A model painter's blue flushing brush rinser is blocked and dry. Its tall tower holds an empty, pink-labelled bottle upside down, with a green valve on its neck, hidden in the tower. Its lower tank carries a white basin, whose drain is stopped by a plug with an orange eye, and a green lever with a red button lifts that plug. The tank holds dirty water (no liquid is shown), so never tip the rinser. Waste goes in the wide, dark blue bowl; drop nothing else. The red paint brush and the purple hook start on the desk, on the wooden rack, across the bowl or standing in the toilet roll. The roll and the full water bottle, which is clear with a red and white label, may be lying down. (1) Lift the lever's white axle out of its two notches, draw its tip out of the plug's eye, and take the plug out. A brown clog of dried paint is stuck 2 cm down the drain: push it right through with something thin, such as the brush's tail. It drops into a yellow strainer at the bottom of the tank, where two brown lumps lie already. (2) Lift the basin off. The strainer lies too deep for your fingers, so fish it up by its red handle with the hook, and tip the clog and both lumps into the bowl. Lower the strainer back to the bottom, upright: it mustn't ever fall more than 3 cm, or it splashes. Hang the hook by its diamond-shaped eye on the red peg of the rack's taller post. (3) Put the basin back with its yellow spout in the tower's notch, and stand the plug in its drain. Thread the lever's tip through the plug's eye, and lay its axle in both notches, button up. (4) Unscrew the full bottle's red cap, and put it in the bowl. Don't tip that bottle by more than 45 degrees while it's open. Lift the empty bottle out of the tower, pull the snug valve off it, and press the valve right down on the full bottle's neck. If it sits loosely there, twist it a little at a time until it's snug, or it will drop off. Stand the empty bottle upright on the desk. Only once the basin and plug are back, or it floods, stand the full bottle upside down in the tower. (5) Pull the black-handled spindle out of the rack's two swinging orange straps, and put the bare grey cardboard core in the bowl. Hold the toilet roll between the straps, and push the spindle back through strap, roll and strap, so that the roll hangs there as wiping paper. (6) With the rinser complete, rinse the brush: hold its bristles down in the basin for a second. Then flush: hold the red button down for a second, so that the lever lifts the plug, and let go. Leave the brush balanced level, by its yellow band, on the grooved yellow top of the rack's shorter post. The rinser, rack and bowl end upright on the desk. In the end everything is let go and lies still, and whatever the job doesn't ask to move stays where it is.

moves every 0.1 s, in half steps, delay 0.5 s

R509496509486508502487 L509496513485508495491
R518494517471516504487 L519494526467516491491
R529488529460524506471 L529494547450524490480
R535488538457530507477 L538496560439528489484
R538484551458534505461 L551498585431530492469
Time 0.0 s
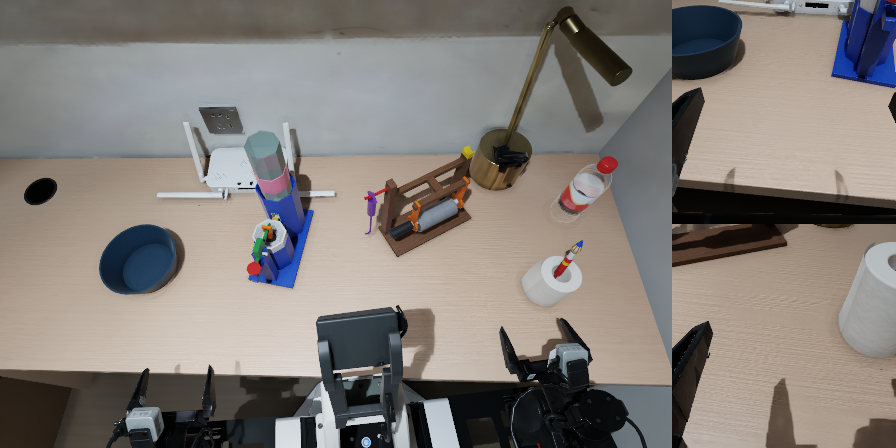C562 R581690295489522597599497512101 L427680277495514599600500505101

R542486557461538504471 L558494608425528496476
R545486560467540500479 L580494632426532503468
R541486559472538498493 L594492654427530510478
R534490551478530499500 L599494661437524517489
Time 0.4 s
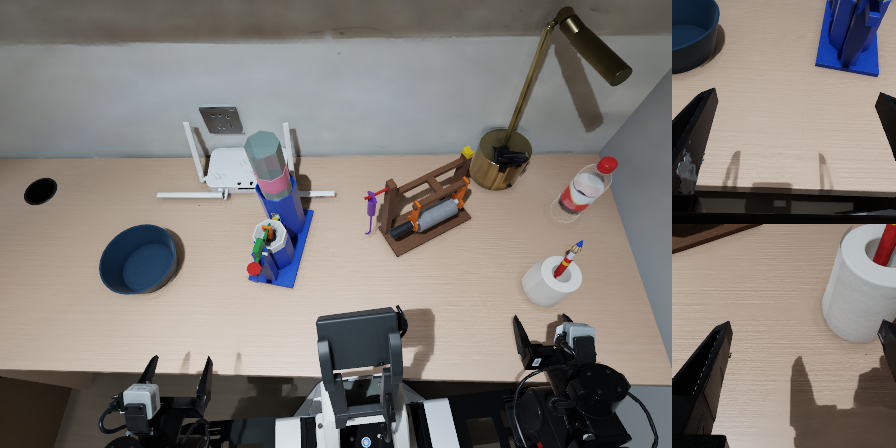C562 R586688299502540592600501498074 L430677282506531595600496495082

R527492546483524499500 L602498664443520522500
R521496530490520498500 L599508652453514525500
R512498521495512497500 L592514635464510525500
R505500509496504500500 L574524601473508520500
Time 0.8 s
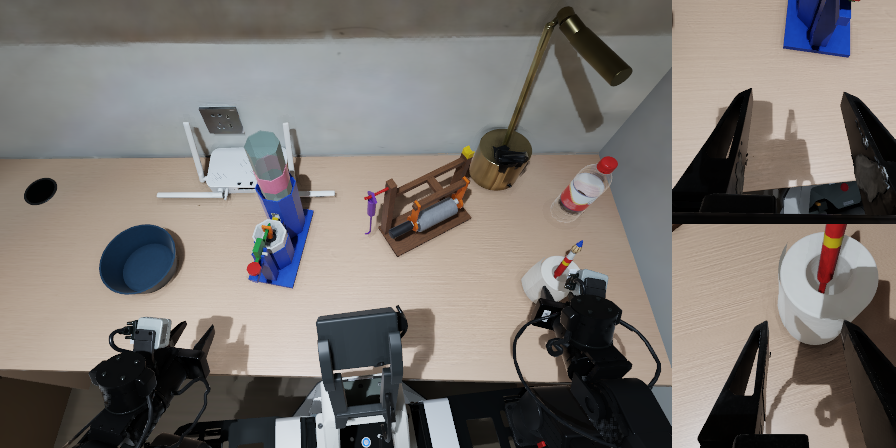C562 R595685310525561575595499469036 L437673296518557580598490485041

L554528565480506515500
L528528526488504508500
L510516507494502504500
L504506502
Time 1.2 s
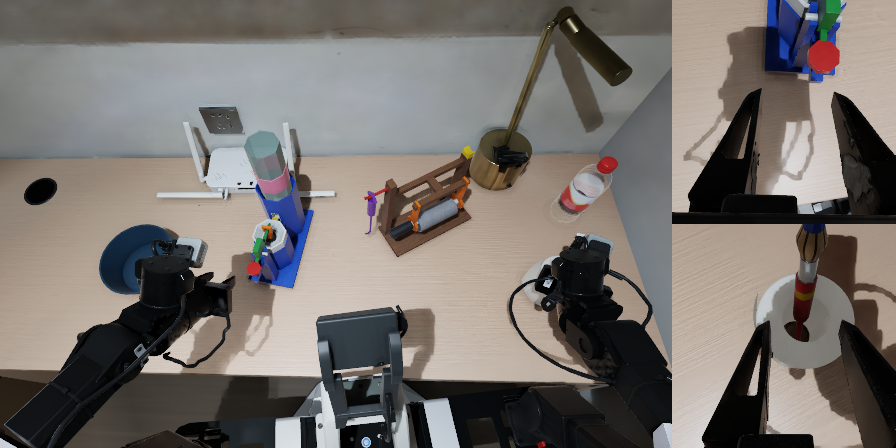C562 R600683318537567564589494454035 L447668316517574565598495481035

hold
hold
hold
hold
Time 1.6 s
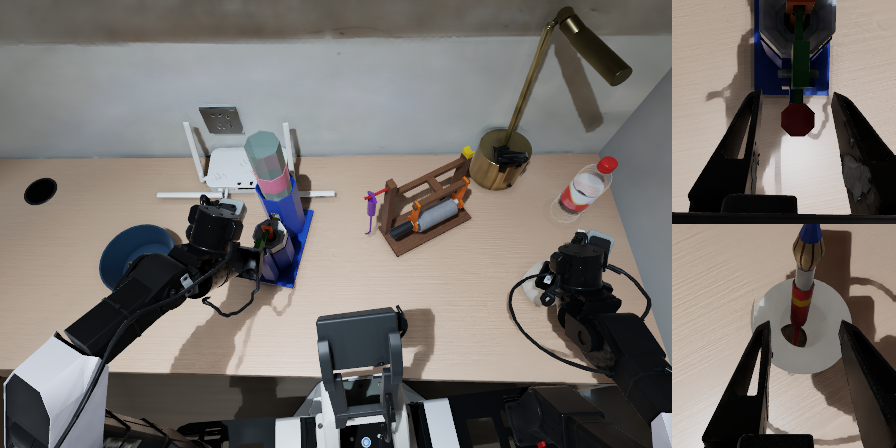C562 R601683318538568563588494453035 L455671327513582556598500478035

hold
hold
hold
R507516510504494500500 L502516510
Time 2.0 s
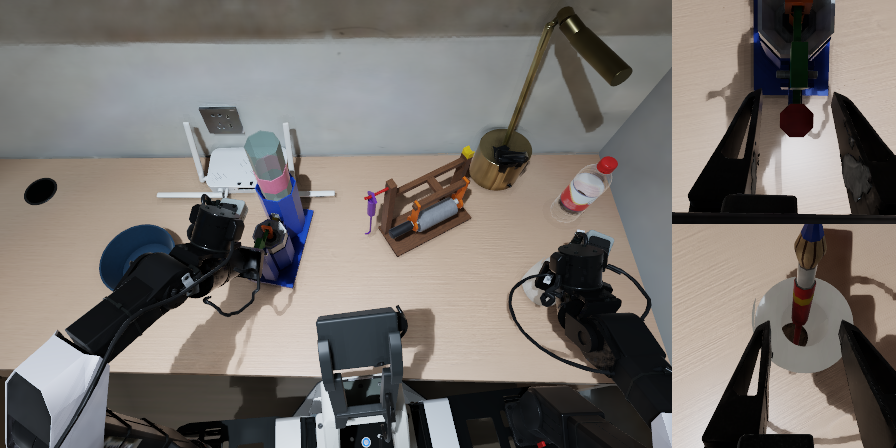C562 R600683318538568563588494453035 L455671327512582556597500478035

R512528517506490501500 L505530518498498499500
R516530508503496499500 L504532515
R515524509 L500528513
R511518514 L500522513
R509518513 L501520512
R507514510 L502518510
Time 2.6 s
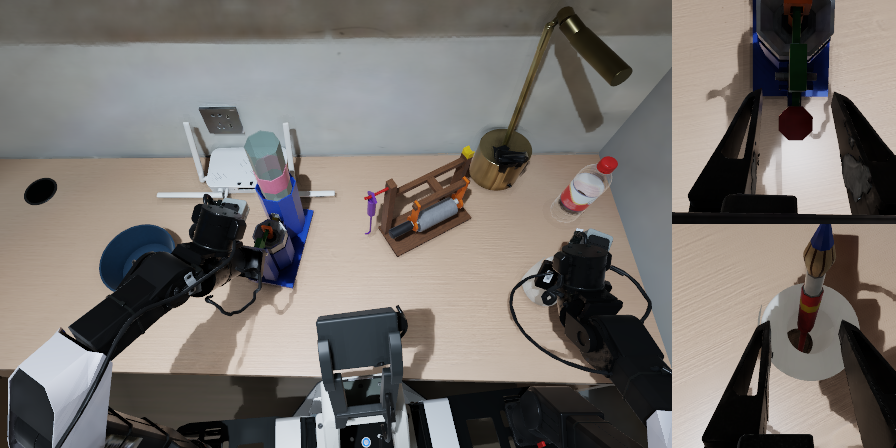C562 R601684320535567566590496457035 L455672328512582556598500478035

R505512509 L502516510
R505512509 L502516510
R507512510 L500516509
R506510507 L501514507498500499500
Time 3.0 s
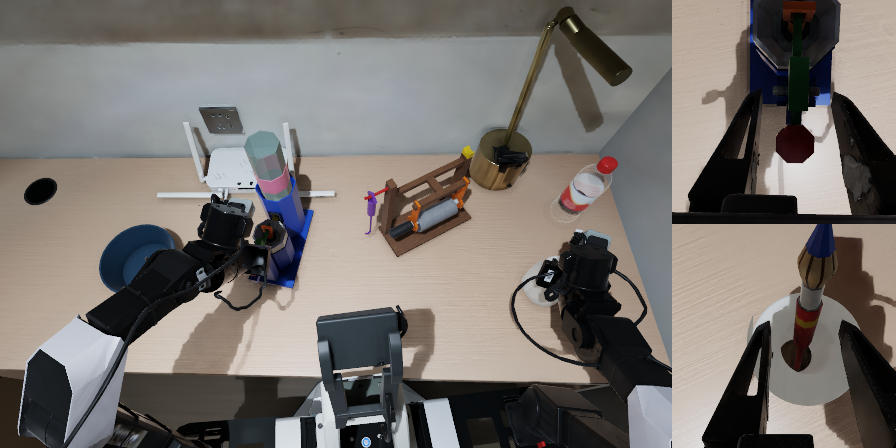C562 R603689323534566567591496458035 L456677330512582556598500479035

R503506503 L500508504
L499504502
R500502500500498500465 L499502502499500497465
R499500502500498500465 L499500502501500498465
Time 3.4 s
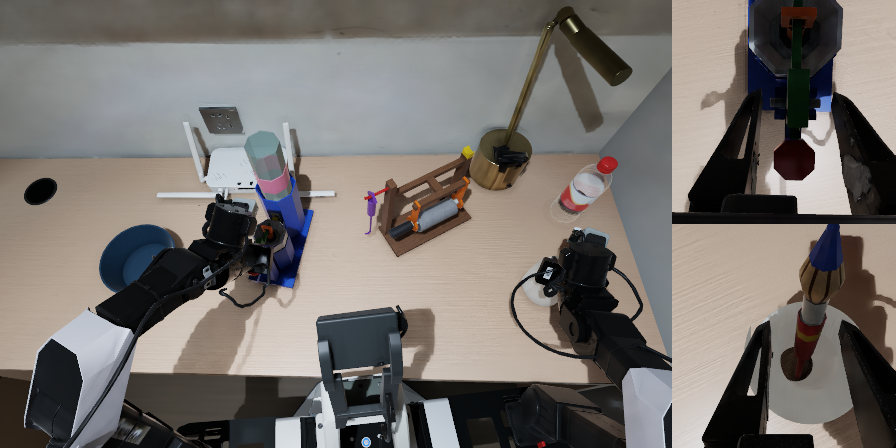C562 R604691325535566567590496458035 L457679332512582555598500479035

R502500501500500500480 L497500501501500498480
R502500501500500500488 L499500502500500500490
R500500500500500500488 L499500502500500500490
R500500500500500500488 L499500502500500500490
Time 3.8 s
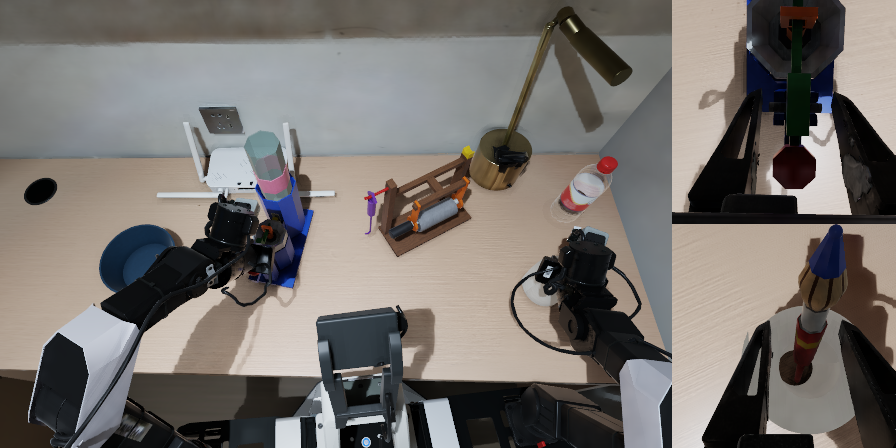C562 R605692325534566567591495458028 L457681332512583555598500479028

hold
hold
hold
hold
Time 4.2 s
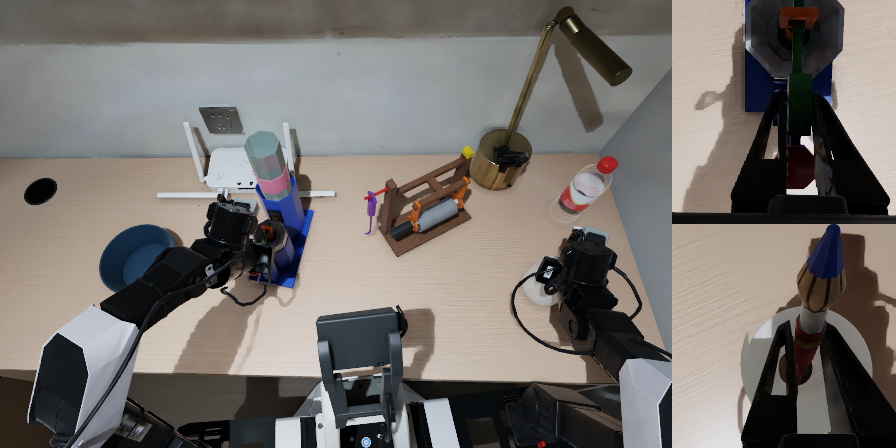C562 R605692325534566567591496458013 L457681332513583555598499479011

R500480504 L499494502490500502490
R501462507 L499488502483500503490
R502446510 L504486506480500504490
R502440510 L504490506478500505490
R502436510 L502494492486500502490
R502434510 L499498478
R504428511 L496494461
R504424511 L494484455
R491428509503490495490 L490474456507498499490
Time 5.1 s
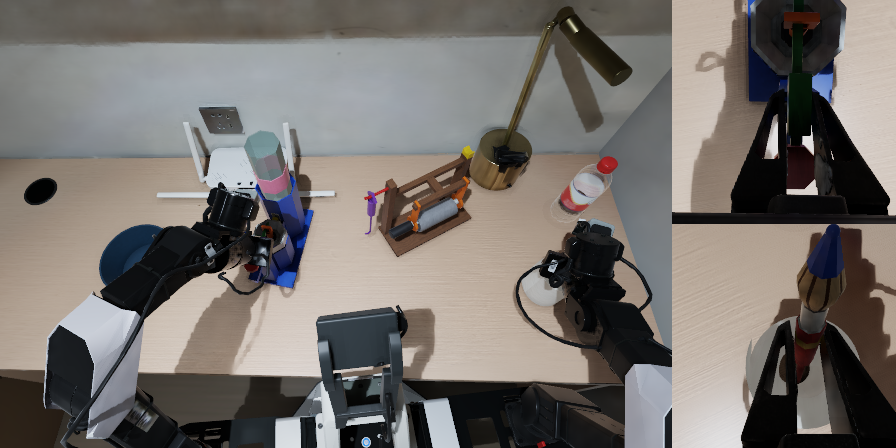C562 R605686326534568565591495458013 L457678333510588546598500478011

R479434508502480490490 L486466458510494498490
R441454499502458486490 L469474468521474497490
R409466493503438484490 L450486475531456499490
R374476486505424494490 L436528453522450499490
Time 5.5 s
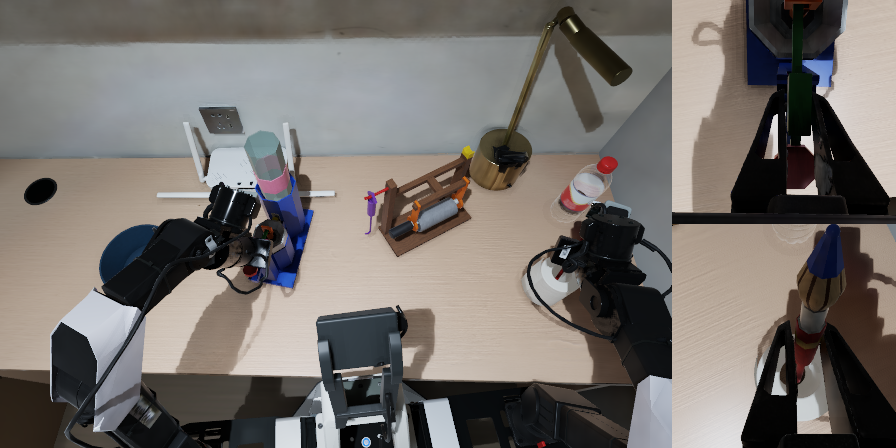C562 R605674328534568565591495458013 L456679329509591541598500479011

R358480483507420503490 L429558434514446498490
R350480481507422510490 L427580424504448500490
R351482479505424513490 L432582429503450499490
R347484478503426517490 L443578438502454501490
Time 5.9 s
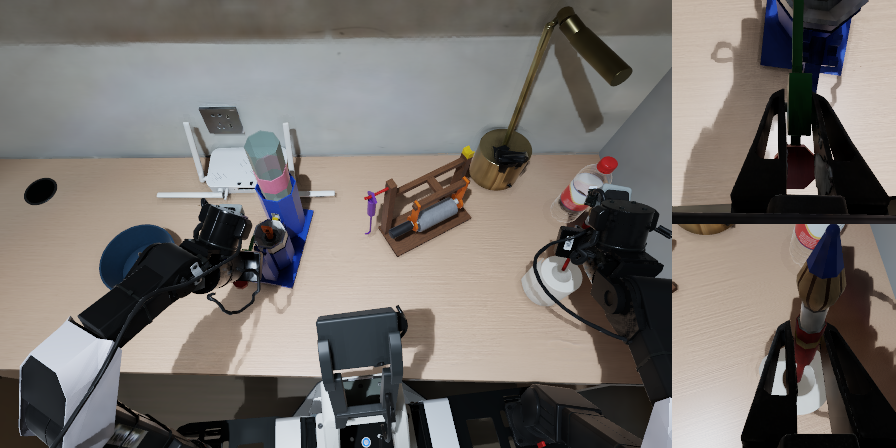C562 R599664329526565572597487478013 L450676323502587549600501494011

R347484478501430518490 L448574445501460503490
R344486474498432514490 L459564455501466503490
R345486472498436514490 L464560459499468502490
R346488470499442513490 L481554476497484501490
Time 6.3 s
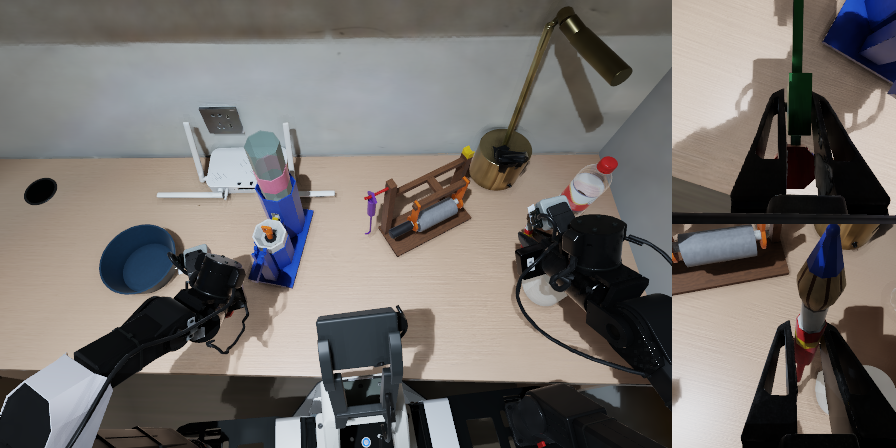C562 R571660326483562577595488530013 L437689312482583553595500532011

R349488469501448512490 L492552490
R348488467503454512490 L499542497
R350488468503458512490 L498536495
R364490470504464511490 L500520496
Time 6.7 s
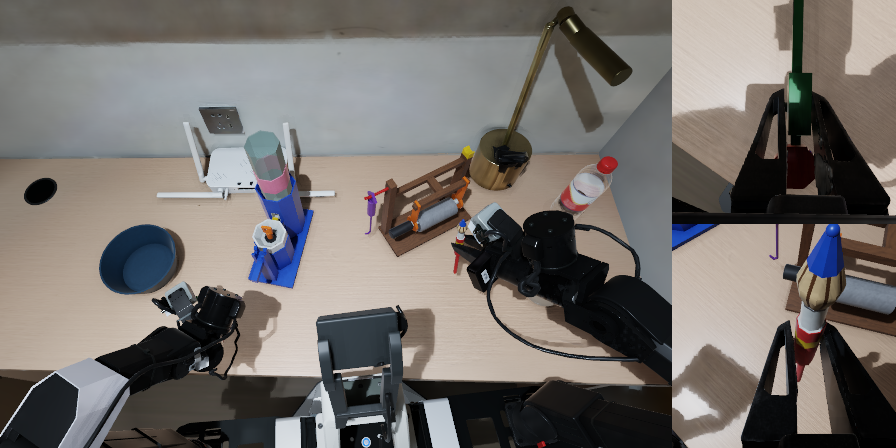C562 R541657322443558559571498571013 L427703302467582547582500558011

R378490474506472511490 L500508496
R401490476507480510490 L501502498500500500522
R415492478505484509490 L502500501501500498522
R442492486504490506490 L503500499501500498517
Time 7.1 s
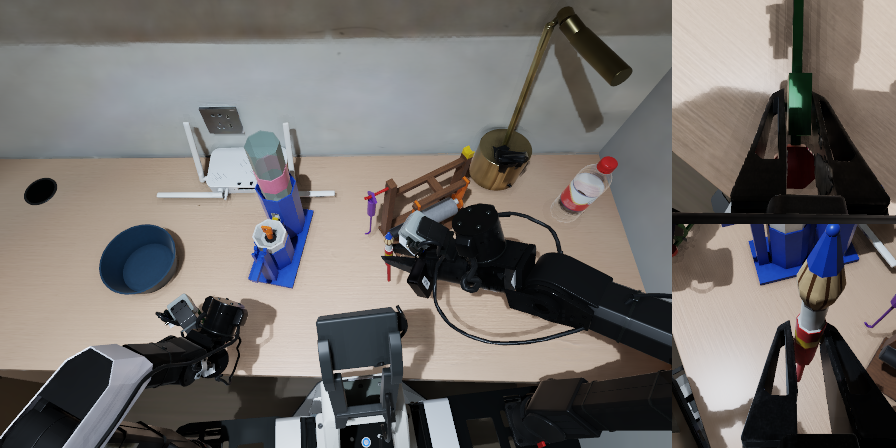C562 R511655316422551536543502590013 L426711301465582545579500562011

R462494491502494505490
R482494496
R495492497
R500494500
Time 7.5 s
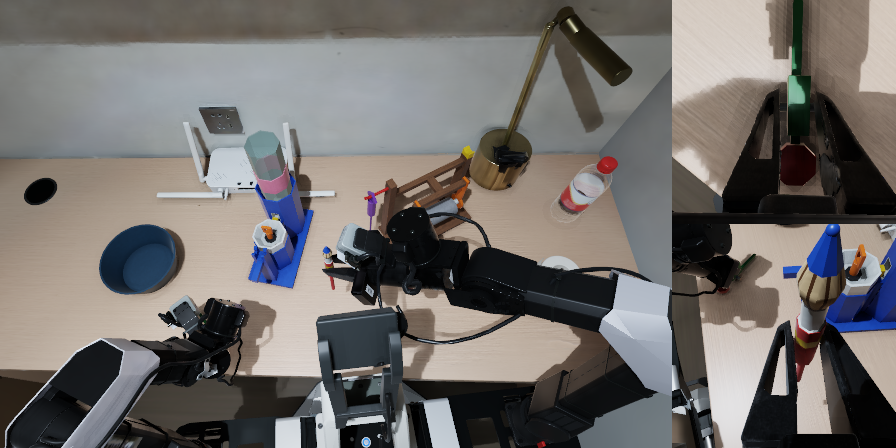C562 R489654311414545522526501597013 L425713300464582544579501562023

R500494500
R500494500
hold
hold
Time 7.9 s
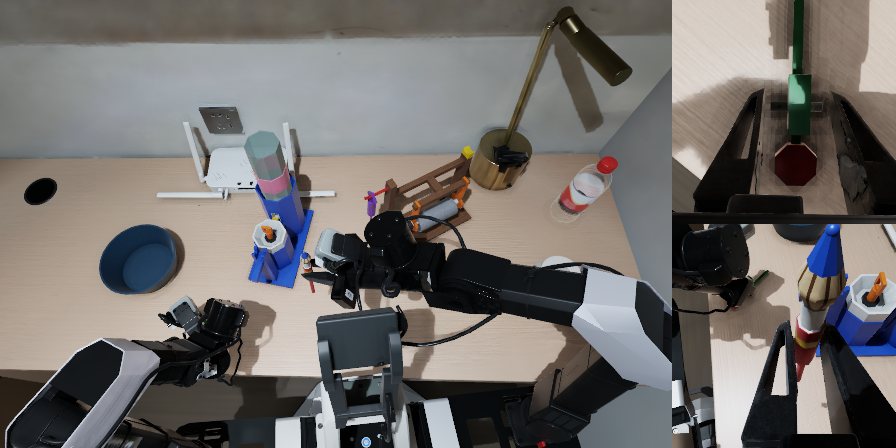C562 R482653310412543520522500598013 L425713300464582544579501562032

hold
L509476491
L520454481502502501500
L532436488506508496500
L539432496508514493500
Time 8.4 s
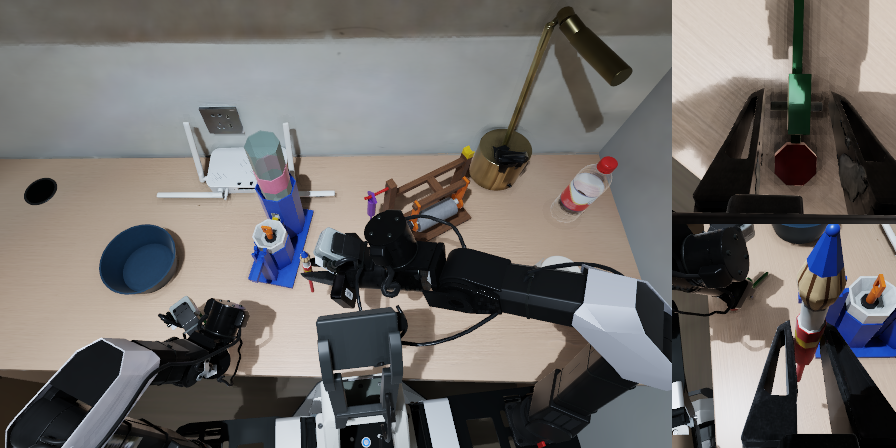C562 R482653310412542520522500598013 L425713300464582544579501562032

L545426527511524485500
L550424554516532481500
L553416575520536481507
L555410585521540483507
L556416594522542490506
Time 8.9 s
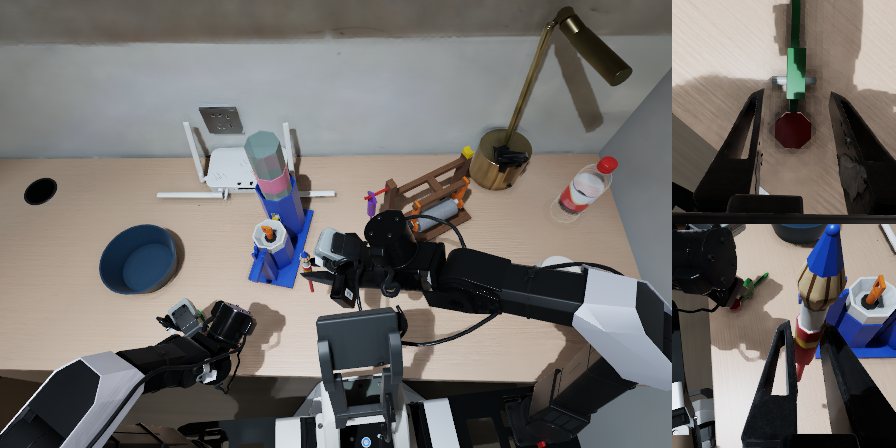C562 R482653310412542520522500598013 L429706297466583544579500561032

L553428600520544500500
L549452593515544509500
L544470591512542517500
L533490575509538519500
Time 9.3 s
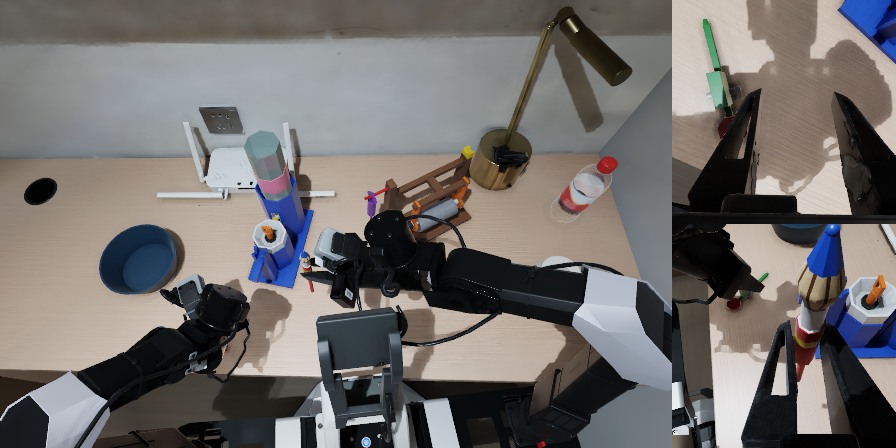C562 R482653310412542520522500598013 L440692307489582557592487537037

L529502566506532520500
L517510545503520517500
L510510531501514512500
L503508517499506506500
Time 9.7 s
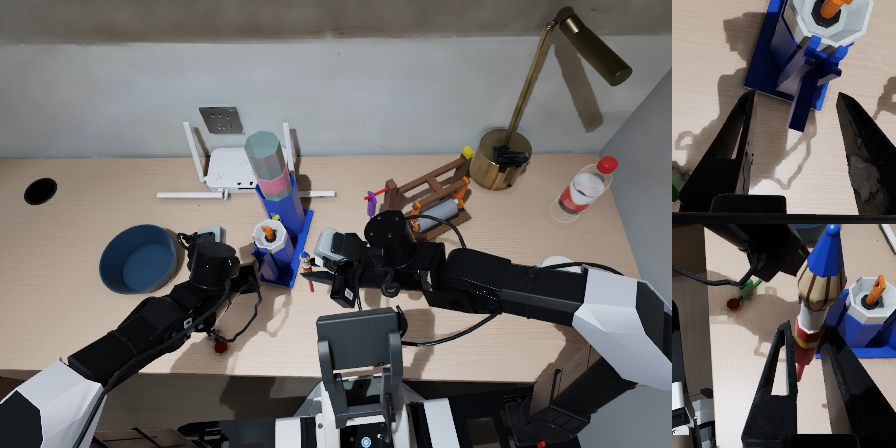C562 R482653310412542520522500598013 L452677325510573568599485502041

L498504510
L497502503
L495502502
L497500503
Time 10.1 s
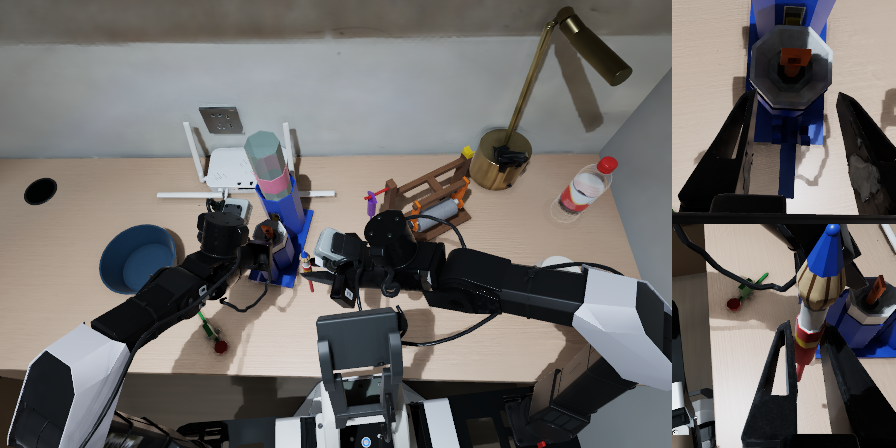C562 R482653310412542520522500598013 L458676335516571569598497480041

L497500503
hold
hold
hold
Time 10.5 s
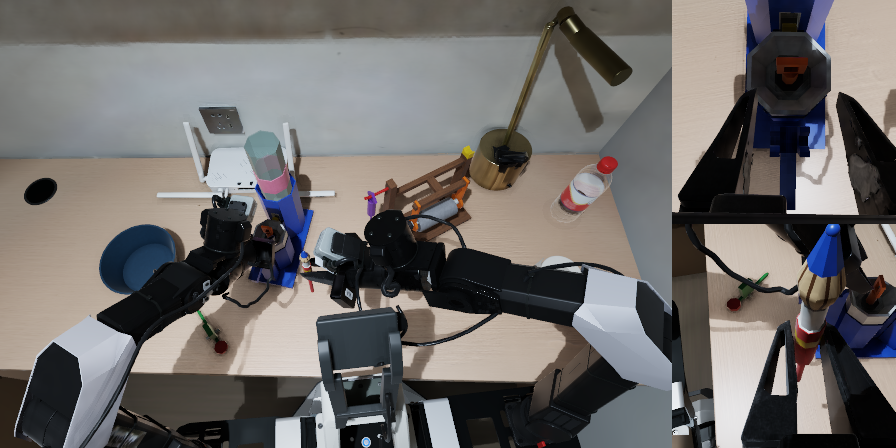C562 R482653310412542520522500598013 L458677337516571568598499478041

hold
L502516510
L503526517
L503530517
L502528514
L504522515
L505520513
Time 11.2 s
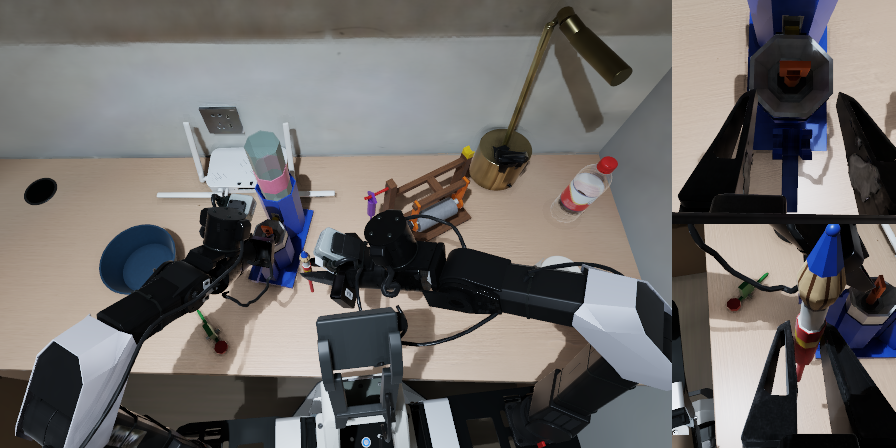C562 R482653310412542520522500598013 L458677337516571569598499479041

L505516509
L503514508
L503514508
L505516509
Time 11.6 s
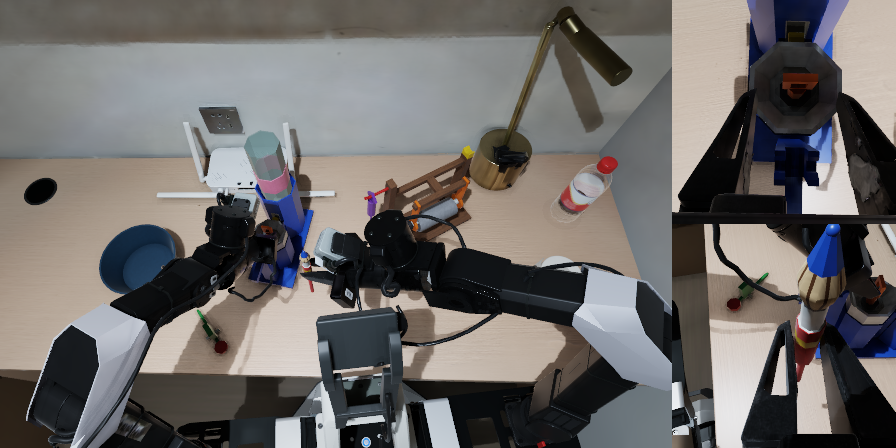C562 R482653310412542520522500598013 L458681341515571569598499479041

L503514508
L503510503
L502506501
L503502499500500500468
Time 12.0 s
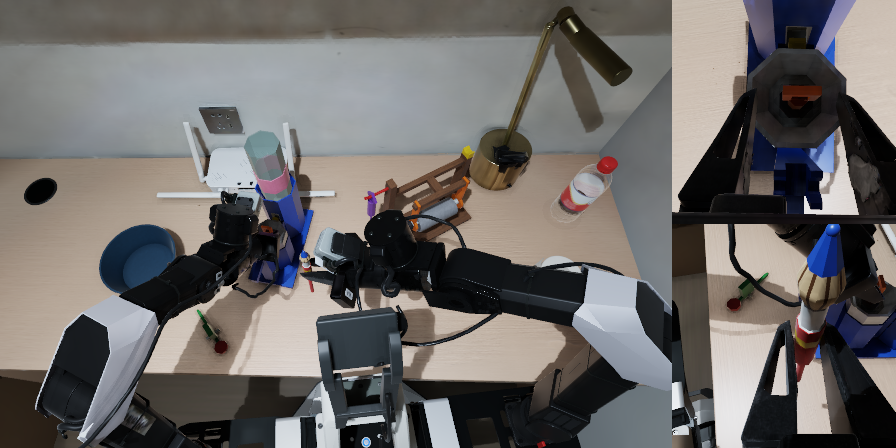C562 R482653310412542520522500598013 L459683343515571569598499479041

L503500499499500502468
L503500499500502500481
L503500499500502500490
L503500499500500500490
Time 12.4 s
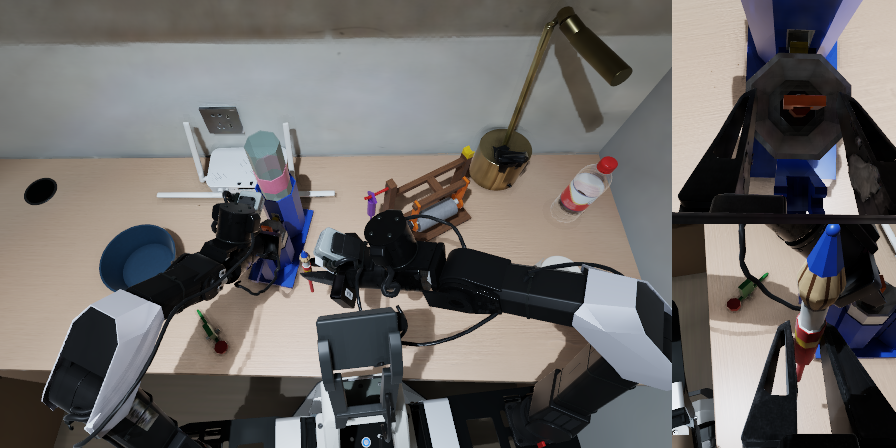C562 R482653310412542520522500598013 L459685344515571569598500480041

L503500499500500500490
hold
hold
hold
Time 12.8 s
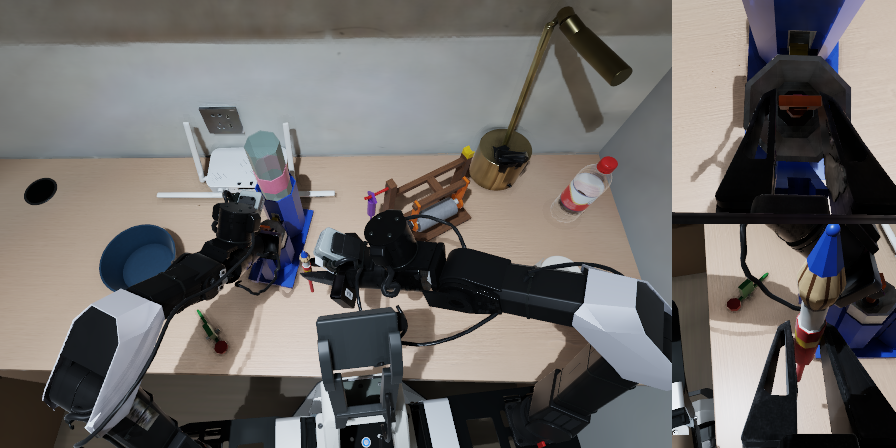C562 R482653310412542520522500598013 L459685344514571569598500480020

hold
L500482500
L502464501
L501446503
L502436501
R491508538497506497490 L497452479499494479490
R485514575495512491490 L495470458492490461490
R458518604492518494490 L505488418492502470490
R435514611487518499490 L519492392497512483490
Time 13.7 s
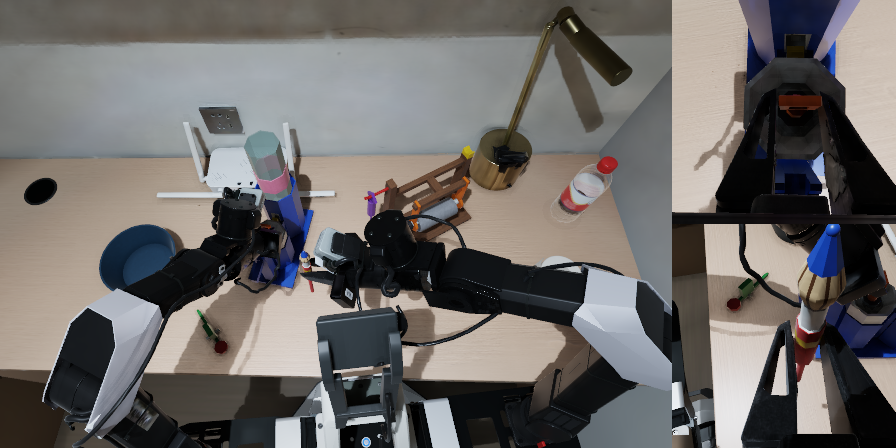C562 R482653310412542520522500598013 L459682344514572567598500479020

R423510603495518502490 L541496382506528501490
R422510596501518503490 L555504376509544519490
R428512575505518503490 L554498404515544520490
R431516558508518502490 L555494420515542516490
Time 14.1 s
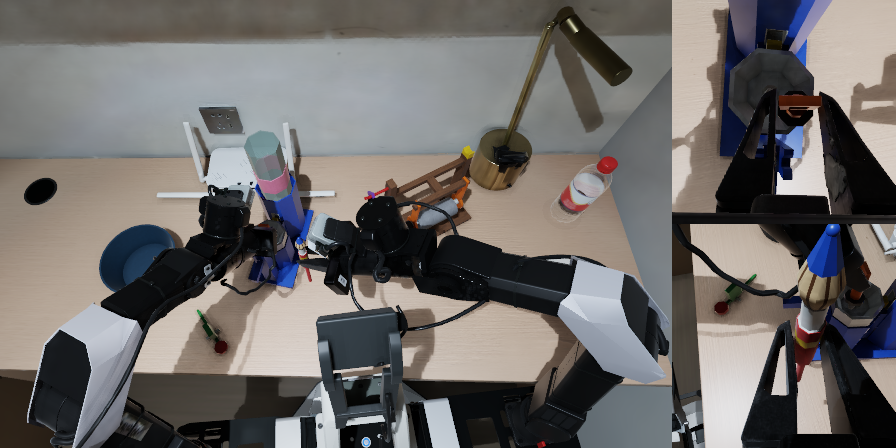C562 R479653318413545523526502596013 L461676338524573564597484482020

R453528535505514498490 L538496443510530511490
R468538516503508499490 L528496462506522505490
R489532506 L513496482504510502490
R501524503 L505496494
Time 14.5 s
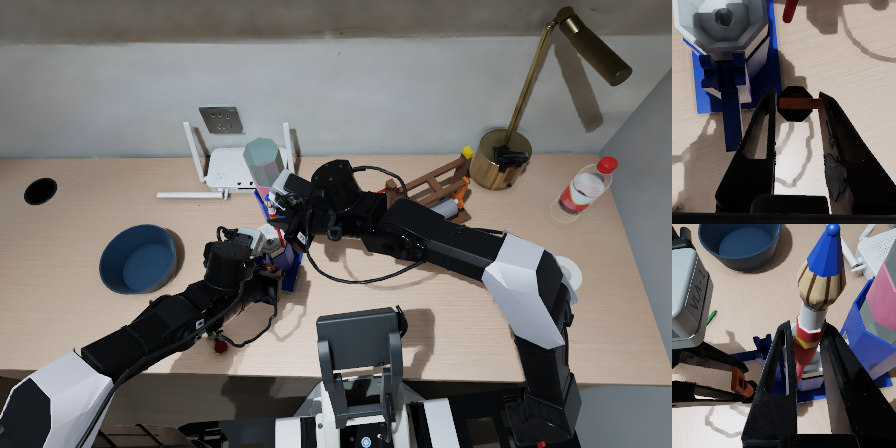C562 R465655337416544532538504592013 L467678318531573561593490464020

R504512502 L501496498
R504502502
R503496503
R503496503 L497496501
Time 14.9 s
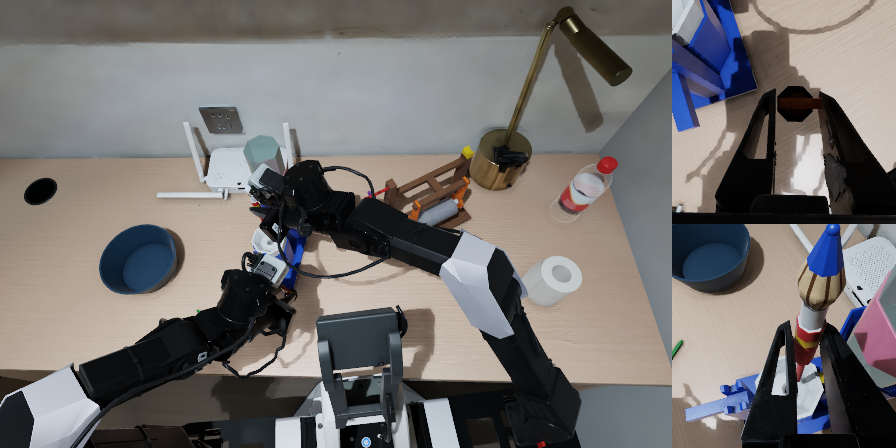C562 R457660344420543541546501589013 L473679309536572559585500448020

R502496501
R502496501
R501496503
hold
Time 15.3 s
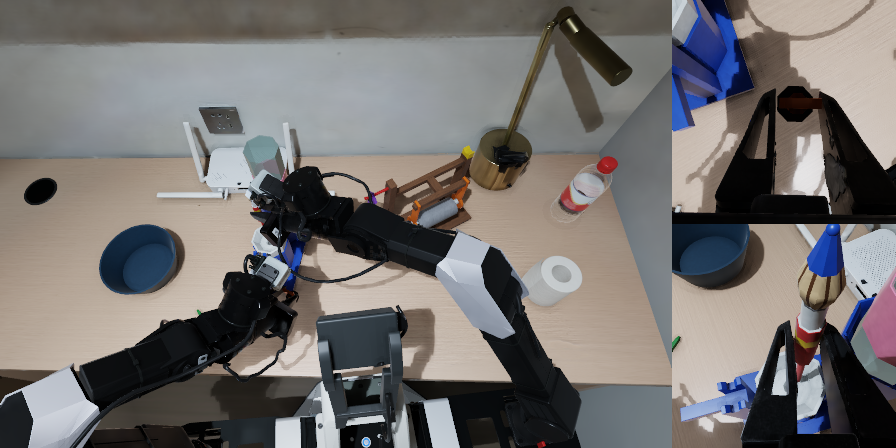C562 R457663344420544541546501589013 L473678308537572559585500447020

hold
hold
R501504494
R501506487499500497490
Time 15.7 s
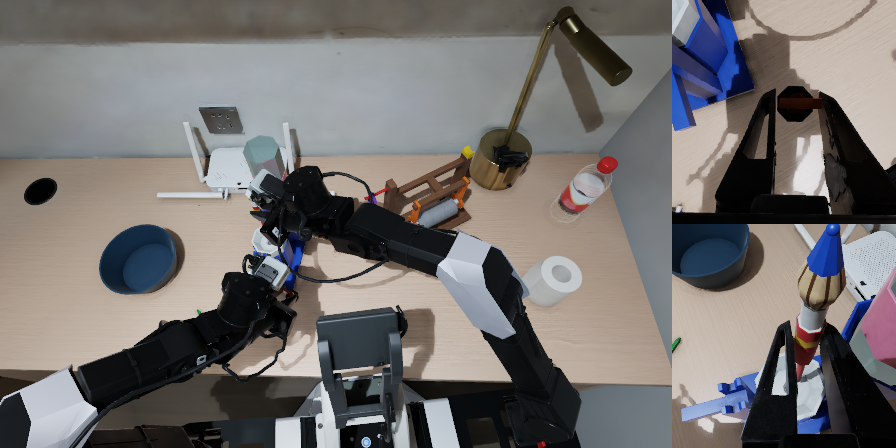C562 R457663344420544541546501589013 L473678308537572559585500447020

R501504487
R500502487497500497490
R500500491
hold
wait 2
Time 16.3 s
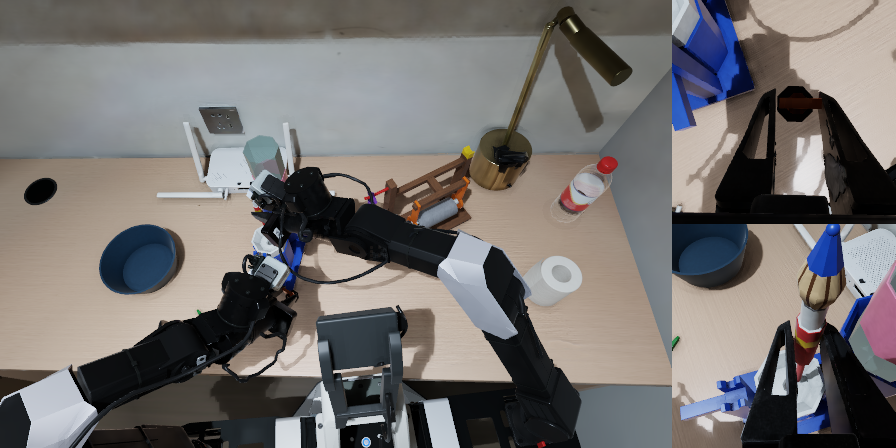C562 R457663343420544542547501588013 L473678308537572559585500447020

hold
R499508497
R497514497
R498526499
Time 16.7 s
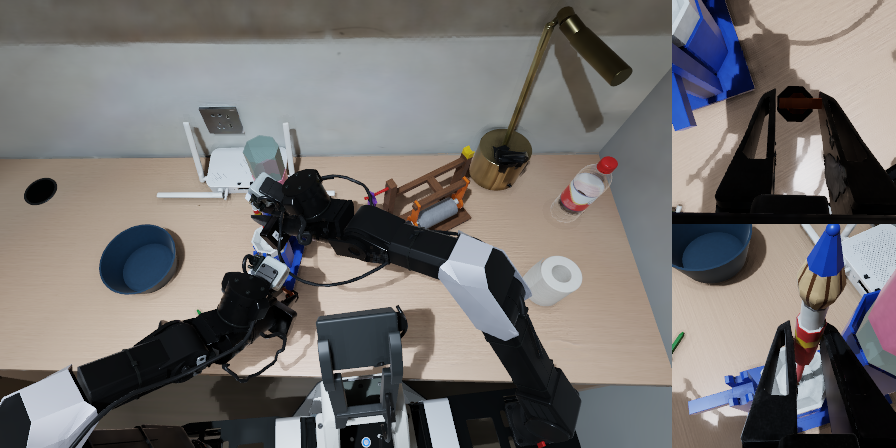C562 R457663342421545541546501589013 L473678308537572559585500447020

R500530500
R502534501
R502532501
R502518501
R502518501
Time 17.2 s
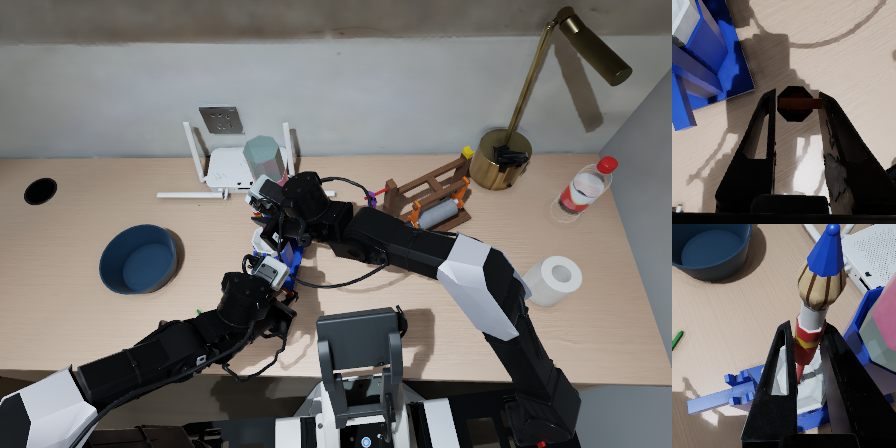C562 R457665342421546541547501588013 L473678308537572559585500447020

R502520501
R501522498
R500518500
R500516500
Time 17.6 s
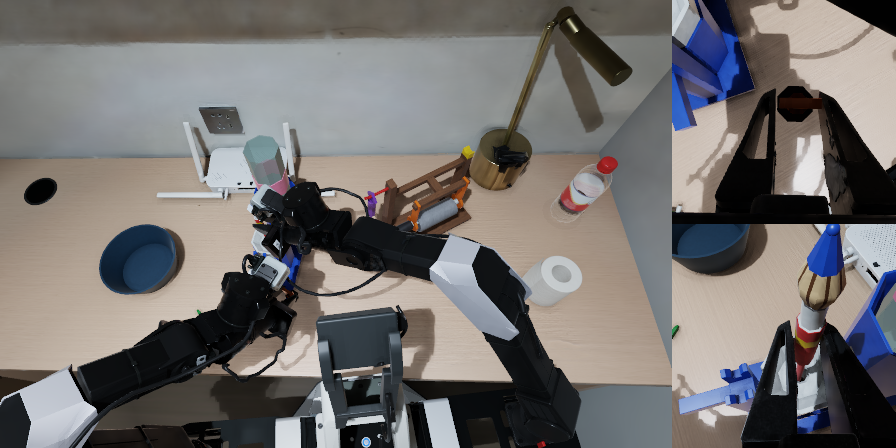C562 R456671341421546541547501588013 L473678308537572559585500447020

R500520500
R500522500
R500518500
R500512500
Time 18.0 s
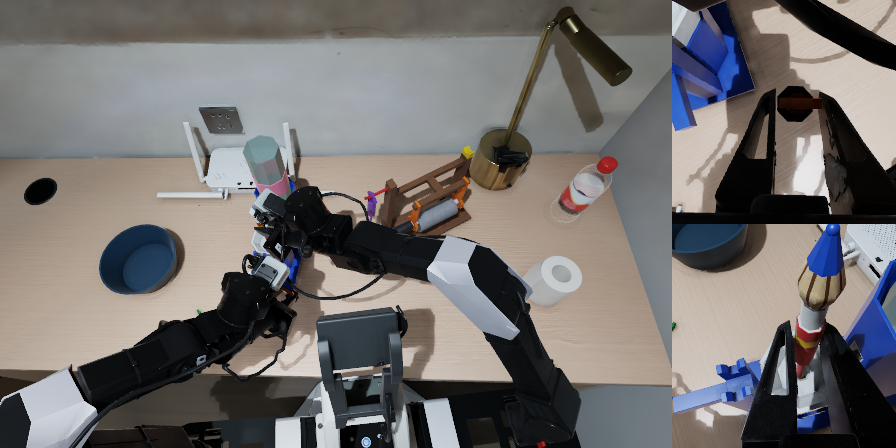C562 R457673341421545541547501588013 L473678308537572559585500447020

R500506500
R499504502
R500504500
R500506500
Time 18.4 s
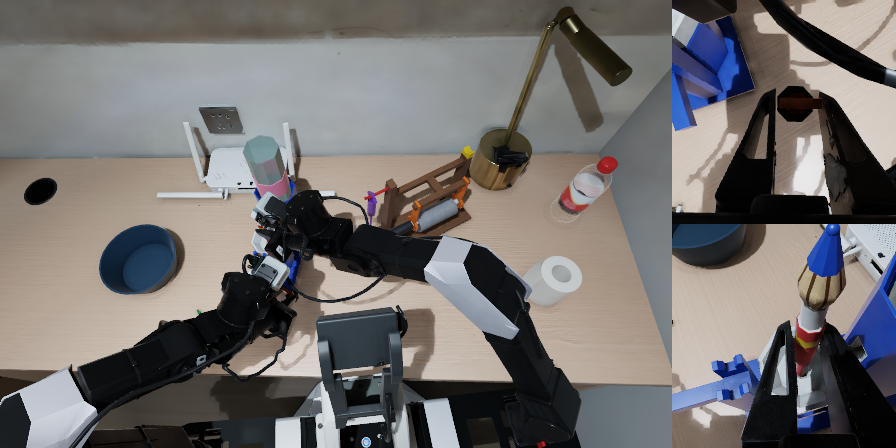C562 R457676341421545541547501588013 L473678308537572559585500447020

hold
hold
hold
hold
hold
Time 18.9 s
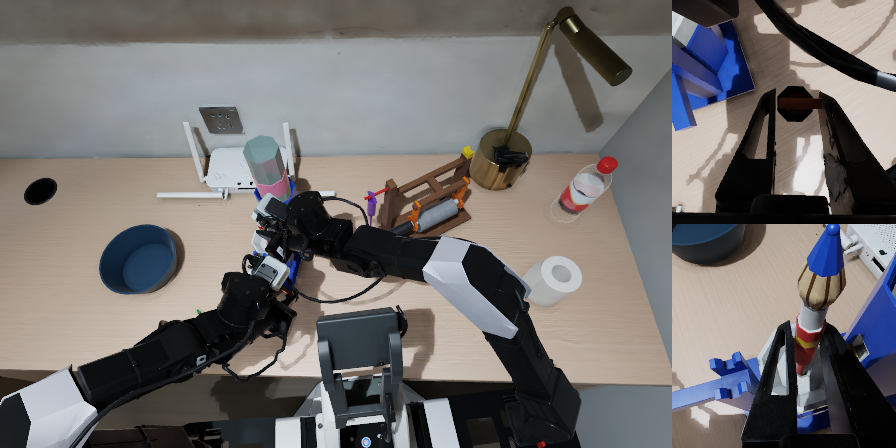C562 R457676341421545541547501588013 L473678308537572559585500447020

R500476500
R498454499
R498436499
R498426499
R500422500
R498416499
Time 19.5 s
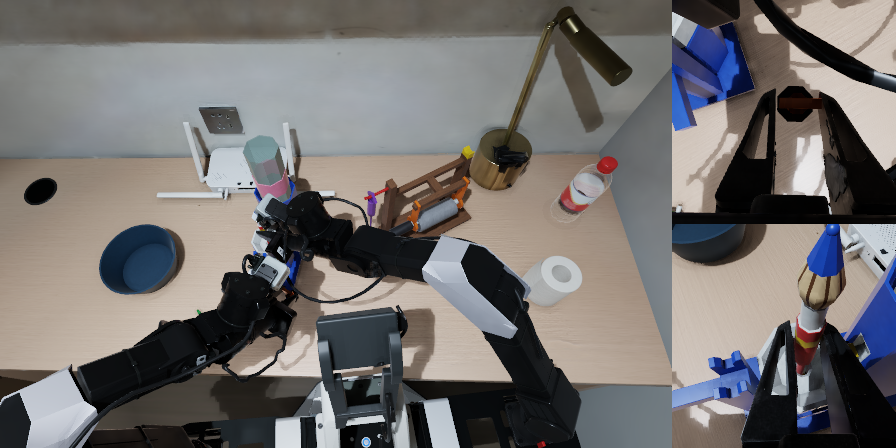C562 R457677341421546540546501589013 L473678308537572559585500447020

R527438490506498492490
R553468481510494478490
R588500468508490464490
R609514465505490460490
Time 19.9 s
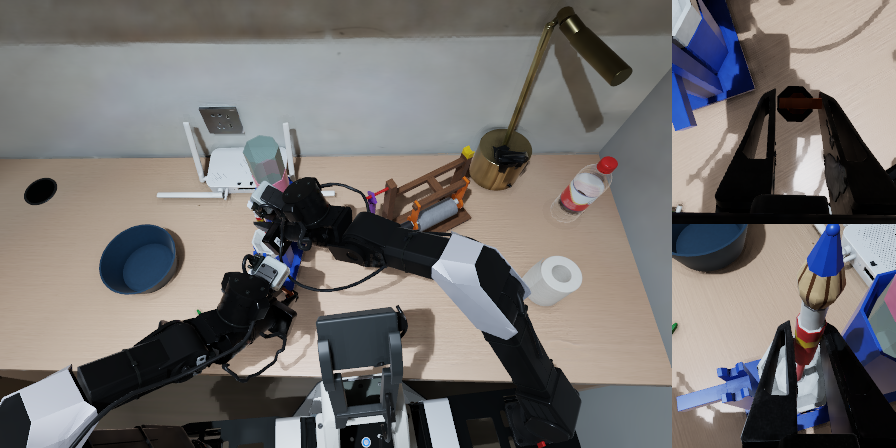C562 R457667342422547540546501589013 L473678308537572559585500447020

R625532459500494458490 L489490537498488499490
R633546456494496455490 L477480573496474498490
R633554451492494456490 L466474607494462493490
R630556452489496457490 L457480617492458490490
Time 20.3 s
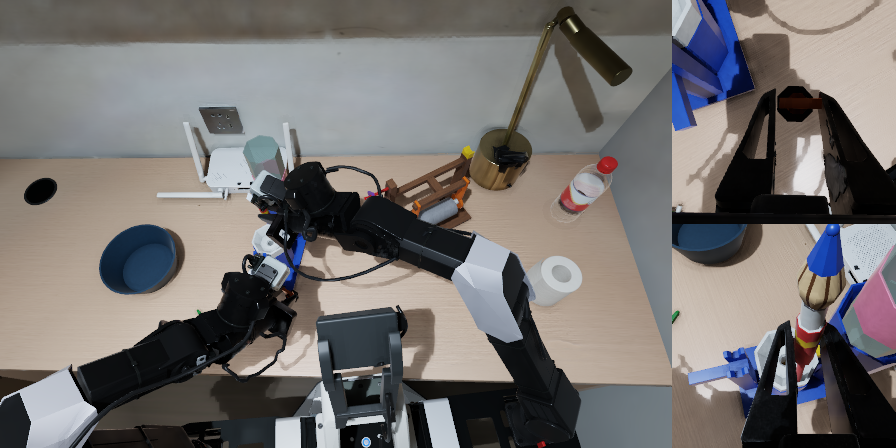C562 R464659339425553540542492590013 L473678308537572559585500447020

R632558453488498459490 L448494612495464502490
R629558454487498461490 L444510602493474515490
R630558452485500460490 L453534577487482518490
R630560452485500460490 L461550559485486517490
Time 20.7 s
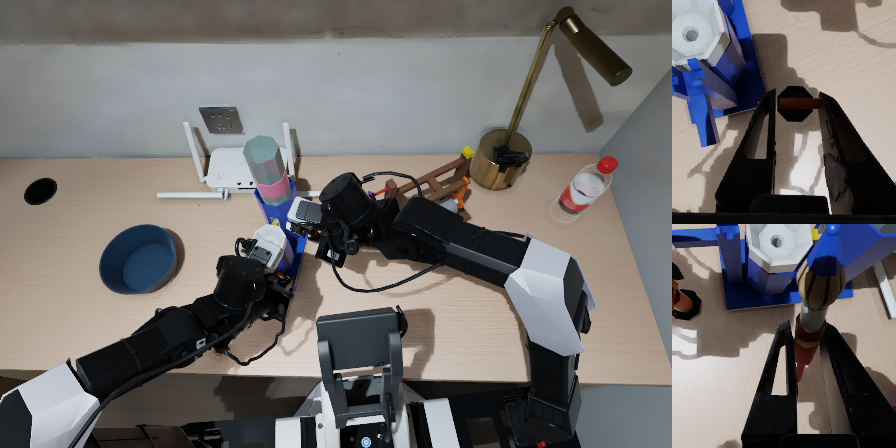C562 R487667330441573534532482593013 L471673317533571563590497456020

R631560451484502459490 L478554529488494512490
R631560451483502457490 L490548511493498506490
R629558450481502456490 L497528503
R627558449478504457490 L499512502
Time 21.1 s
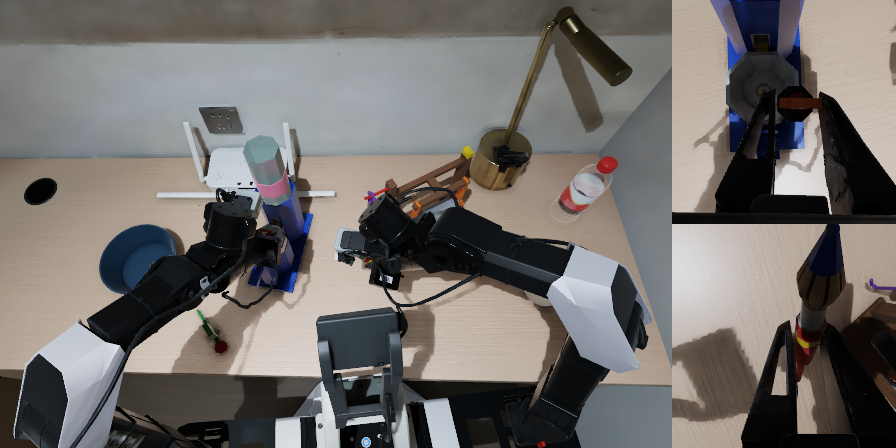C562 R512679321464589526524482595013 L463670336519572566597497475020

R625558450476504456490
R622558451475504453490
R608552453476504456490
R595546456475504460490
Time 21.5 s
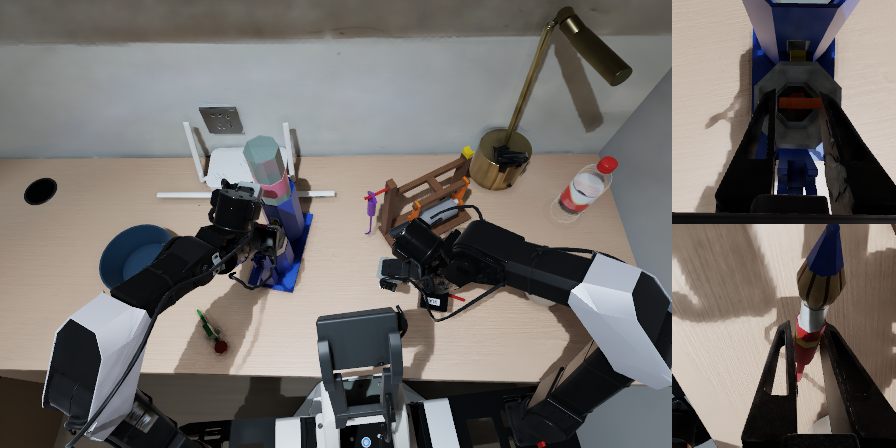C562 R537691312491598515519487597013 L459678341512577562598502479020

R580540465476504467490
R570536468479504470490
R542538482489502482490
R517544492495500491490
